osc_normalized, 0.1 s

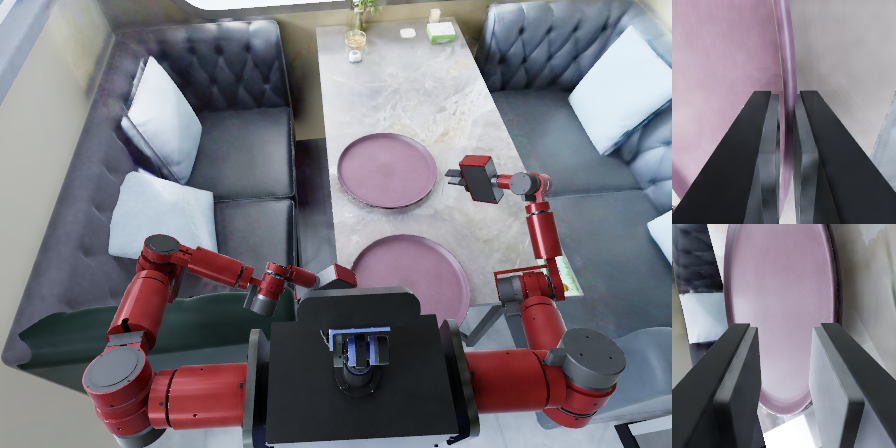R 657 -359 407, 60 60 -53, -30 -45 -84, 20. L 310 -10 321, 8 -63 -77, -10 77 -63, 5. Camera -151 31 1366, 56 -1 -83, -5 -100 -2

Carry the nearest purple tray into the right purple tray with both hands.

[0.000, 0.000, 0.000, 0.000, 0.000, 0.000, 0.48, -0.003, -0.002, 0.001, -0.003, 0.005, 0.004, 1.00]
